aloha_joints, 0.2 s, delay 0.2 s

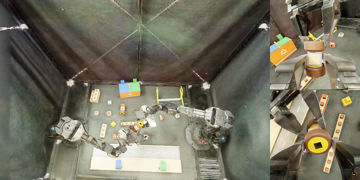R joints -18 0 15 36 53 -56, 35 -21 193, -32 53 -79, 91 40 -11, 51. L joints -24 16 21 84 71 -111, 16 1 171, 78 -56 -27, -62 -75 -24, 32. Camera -224 7 1240, 44 1 -90, 3 -100 0
[-0.424, 0.276, 0.374, 1.461, 1.234, -1.930, 0.58, -0.320, -0.006, 0.267, 0.636, 0.925, -0.976, 0.94]

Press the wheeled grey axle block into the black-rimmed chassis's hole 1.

[-0.463, 0.218, 0.482, 1.456, 1.256, -1.985, 0.00, -0.323, -0.003, 0.249, 0.646, 0.934, -0.976, 1.00]
